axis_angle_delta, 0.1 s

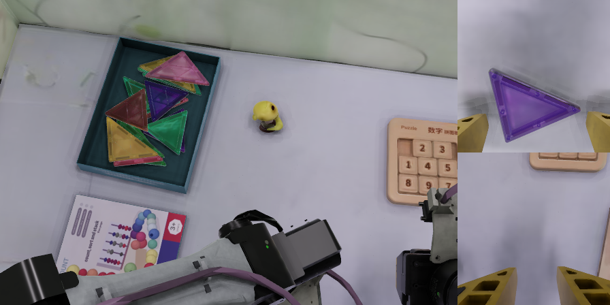R 191 -223 135, 34 1 -94, 9 -100 2, 30. L 148 -6 20, -1 4 -100, -99 -17 0, 74. Camera 56 -2 817, 35 4 -94, 11 -99 0

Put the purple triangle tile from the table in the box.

right position: 0.0 0.1 0.3; rotation: 0.55 -0.39 0.74 0.6; gripper: 3.0
left position: -0.1 -0.2 0.6; rotation: -0.97 -0.23 -0.01 1.5; gripper: 7.4
